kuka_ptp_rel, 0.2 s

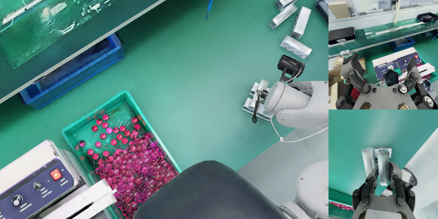R joints -31 6 -3 -129 86 53 -38, 228 -430 95, 16 -26 -95, -87 -49 -1, 26. L joints 91 -55 -154 -121 1 -29 -79, 355 449 490, 90 -35 -25, -37 -93 0, 121. Camera 181 6 1281, 17 -12 -98, -58 -82 0

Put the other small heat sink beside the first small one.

R: PTP_REL {A1 -1.10, A2 -2.59, A3 -1.37, A4 2.02, A5 0.40, A6 -2.11, A7 -2.24}
R: GRIP(0.0)
